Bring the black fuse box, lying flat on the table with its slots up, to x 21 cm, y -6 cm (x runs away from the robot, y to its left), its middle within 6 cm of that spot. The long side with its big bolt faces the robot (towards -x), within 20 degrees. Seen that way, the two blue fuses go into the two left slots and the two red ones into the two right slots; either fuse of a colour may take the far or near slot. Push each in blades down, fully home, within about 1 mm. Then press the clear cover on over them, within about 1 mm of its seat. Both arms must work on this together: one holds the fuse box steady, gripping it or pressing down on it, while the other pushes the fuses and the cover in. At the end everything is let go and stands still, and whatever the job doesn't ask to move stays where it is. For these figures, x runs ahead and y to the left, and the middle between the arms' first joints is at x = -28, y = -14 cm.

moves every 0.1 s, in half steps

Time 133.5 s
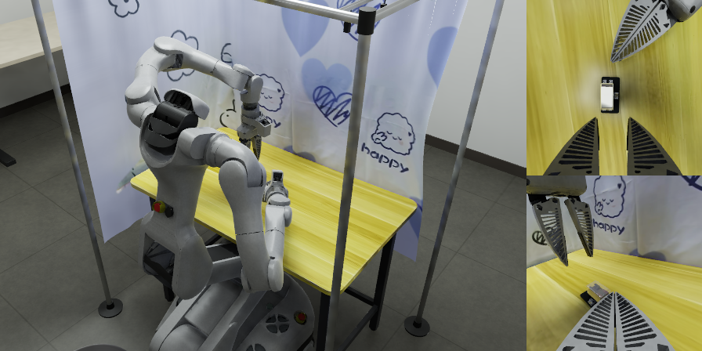C535 R507794663494536593600509503000e490761502 L487782684499600500430499429050e414659681

done
